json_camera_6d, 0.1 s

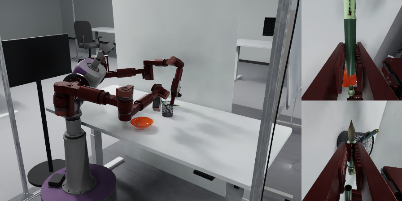R 59 19 1929, 13 31 94, 10 -95 30, 8. L 145 24 1924, -24 94 -25, -12 -28 -95, 10. Camera 827, 0 -94 -34
{"right": {"position": [0.059, 0.019, 1.929], "rotation": [-0.987, -0.058, 0.151, 0.102, -0.948, 0.300], "gripper": 0.008}, "left": {"position": [0.145, 0.024, 1.924], "rotation": [0.964, 0.195, -0.179, -0.120, -0.282, -0.952], "gripper": 0.010}}

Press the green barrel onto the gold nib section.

{"right": {"position": [0.062, 0.021, 1.932], "rotation": [-0.986, -0.057, 0.159, 0.104, -0.947, 0.304], "gripper": 0.000}, "left": {"position": [0.140, 0.024, 1.926], "rotation": [0.966, 0.190, -0.178, -0.121, -0.280, -0.953], "gripper": 0.000}}
